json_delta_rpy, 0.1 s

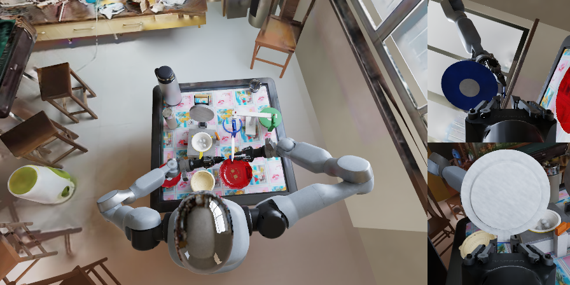R 335 -158 226, 5 88 -47, 94 -20 -27, 24. L 330 -97 217, 9 -99 8, -31 -11 -94, 21. Camera 19 -27 1361, 34 -2 -94, -8 -100 0

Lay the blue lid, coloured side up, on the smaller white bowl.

{"right": {"grip": 0.00}, "left": {"position": {"x": -1.5, "y": -1.3, "z": -0.2}, "rotation": {"roll": -0.1, "pitch": 0.0, "yaw": -0.2}, "grip": 0.21}}
